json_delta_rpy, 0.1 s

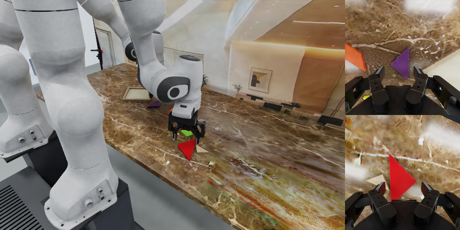R 334 -343 44, 0 1 -100, -33 94 1, 77. L 516 -25 53, -1 1 -100, -5 100 1, 62. Camera -206 -698 578, 66 52 -54, 62 -79 0

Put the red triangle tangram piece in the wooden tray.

{"right": {"grip": 0.91}, "left": {"position": {"x": -0.2, "y": 0.3, "z": -1.6}, "rotation": {"roll": 0.0, "pitch": 0.1, "yaw": -0.2}}}
